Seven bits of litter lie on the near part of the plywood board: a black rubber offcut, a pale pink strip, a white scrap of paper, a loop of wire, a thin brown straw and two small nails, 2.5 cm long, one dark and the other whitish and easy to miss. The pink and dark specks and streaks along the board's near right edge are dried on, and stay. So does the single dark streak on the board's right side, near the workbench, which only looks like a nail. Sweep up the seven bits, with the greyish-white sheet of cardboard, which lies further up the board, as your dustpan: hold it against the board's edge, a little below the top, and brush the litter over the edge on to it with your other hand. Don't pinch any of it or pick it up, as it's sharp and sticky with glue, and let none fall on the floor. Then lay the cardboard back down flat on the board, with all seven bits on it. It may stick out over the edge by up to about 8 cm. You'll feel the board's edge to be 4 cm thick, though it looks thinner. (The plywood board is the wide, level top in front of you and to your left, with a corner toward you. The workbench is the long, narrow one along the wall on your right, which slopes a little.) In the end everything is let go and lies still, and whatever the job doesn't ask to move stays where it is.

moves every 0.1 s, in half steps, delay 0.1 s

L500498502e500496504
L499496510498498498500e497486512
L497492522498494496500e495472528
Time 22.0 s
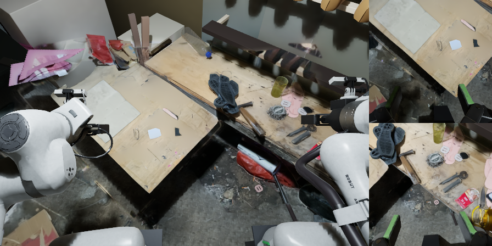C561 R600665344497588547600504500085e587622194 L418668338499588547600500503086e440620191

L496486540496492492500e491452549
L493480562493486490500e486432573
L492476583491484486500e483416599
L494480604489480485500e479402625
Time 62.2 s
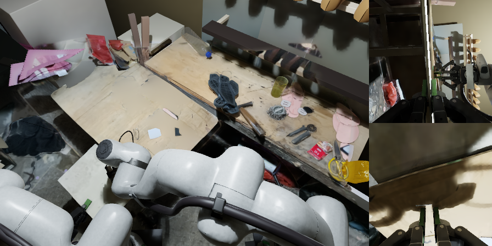C561 R444761337519597514446499584011e521635280 L385767300550495587497400496004e359659275

R427538442483508521500 L527492517
R437542449485508517500 L527492517
R443546453485508517500e487534517 L527492517
R435548449485508519500 L527492517
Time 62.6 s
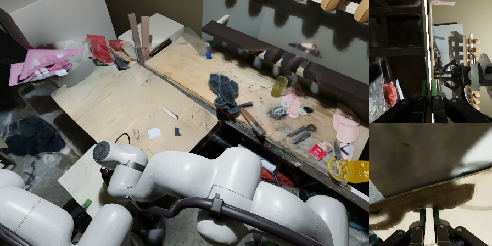C561 R437761332514599510446499584011e521636280 L385767300550495587497400496004e359659275

R441552453485506517500 L527492517
R446554455487506517500 L527492517
R441556451485508517500e483542517 L527492517
R433550447483508519500 L527492517
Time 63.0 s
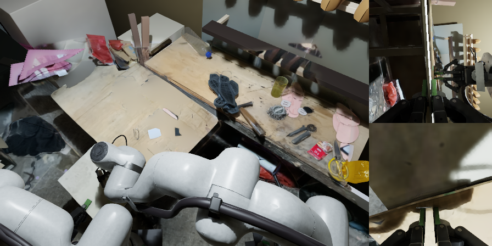C561 R434761331512599510446498584011e520637280 L385767300550495587497400496004e359659275

R429526440481508521500e491528515 L527492517
R431500440481508519500 L527492517
R456480472489500511500 L527492517
R472458503494496506500 L527492517
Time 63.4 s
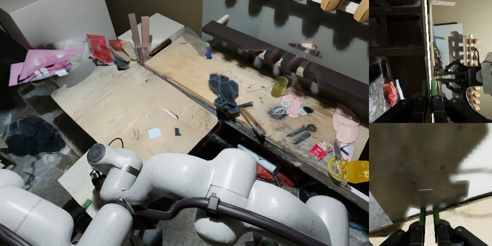C561 R427761325506600505446499584011e519638280 L385767300550495587497400496004e359659275

R480462539498482500500 L527492517
R485472565502468496500 L527492517
R486486583506460494500 L527492517
R485498591510456491500 L527492517
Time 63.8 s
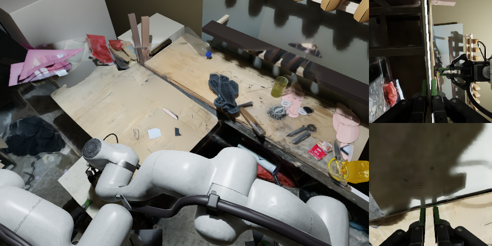C561 R424756333505599509436497576011e519640282 L385767300550495587497400496004e359659275

R483506593510454491500 L527492517
R479506593509452489500 L527492517
R477504593509452489500 L527492517
R477502591510454491500 L527492517
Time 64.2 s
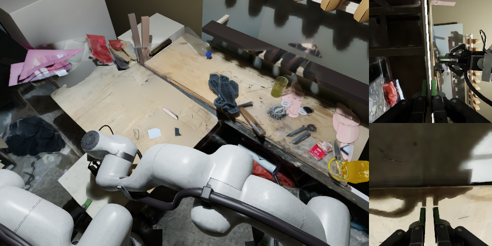C561 R422756348507598518417496556011e518647287 L385767300550495587497400496004e359659275

R480504567508466494500 L527492517
R481504561506470496500 L527492517
R483504555506472496500 L527492517
R485502553506474496500 L527492517
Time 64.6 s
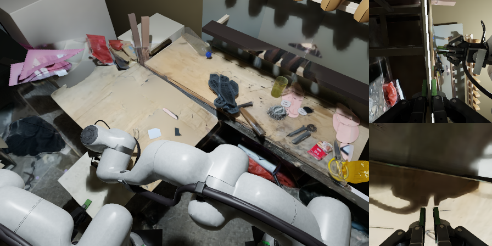C561 R421756357507597523409496542011e517652289 L385767300550495587497400496004e359659275

R488502545504478496500 L527492517
R492502538504482496500 L527492517
R492502532502486496500 L527492517
R494502530502488498500 L527492517
